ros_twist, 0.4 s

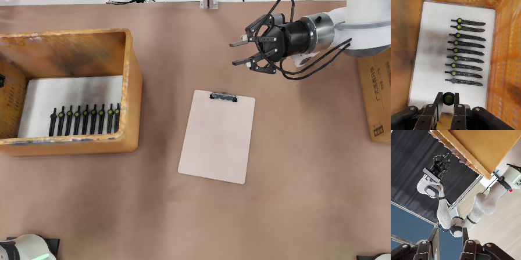R 498 -74 343, -37 92 11, -71 -20 -68, 38. L 465 555 267, 2 -21 -98, -98 -19 2, 20. Camera 134 -24 853, 33 7 -94, 4 -100 -6

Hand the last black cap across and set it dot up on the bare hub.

right_twist: {linear: {x: 0.000, y: 0.000, z: 0.000}, angular: {x: 0.00, y: 0.00, z: 0.00}}
right_gripper: {position: 0.038}
left_twist: {linear: {x: 0.000, y: -0.010, z: -0.285}, angular: {x: 0.27, y: 0.00, z: -0.13}}
left_gripper: {position: 0.000}
